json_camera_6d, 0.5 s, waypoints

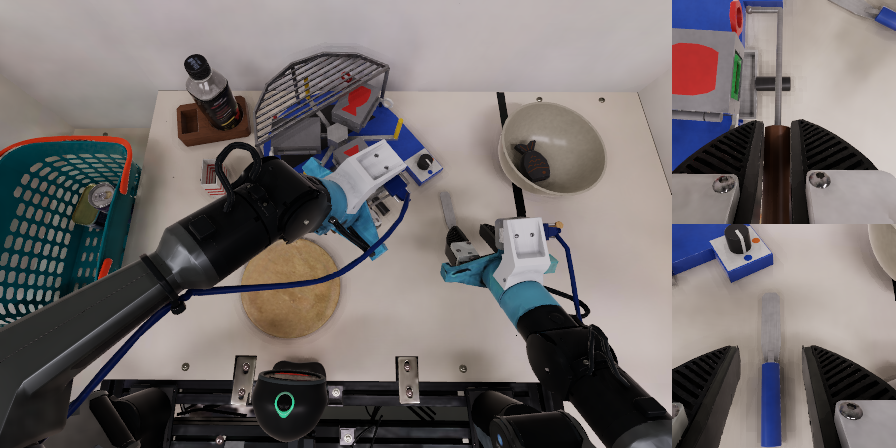R 235 16 542, -7 -53 85, 100 -9 2, 40. L 46 -23 511, 40 -2 91, 57 78 -24, 15. Camera 588, 0 -30 -95
{"right": {"position": [0.235, 0.016, 0.542], "rotation": [-0.066, -0.845, -0.530, 0.996, -0.091, 0.020], "gripper": 0.040}, "left": {"position": [0.046, -0.023, 0.511], "rotation": [0.712, -0.622, -0.325, 0.574, 0.783, -0.240], "gripper": 0.015}}

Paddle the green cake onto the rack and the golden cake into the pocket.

{"right": {"position": [0.231, 0.033, 0.587], "rotation": [-0.100, -0.904, -0.415, 0.992, -0.124, 0.031], "gripper": 0.039}, "left": {"position": [0.046, -0.023, 0.511], "rotation": [0.712, -0.622, -0.324, 0.574, 0.783, -0.240], "gripper": 0.000}}
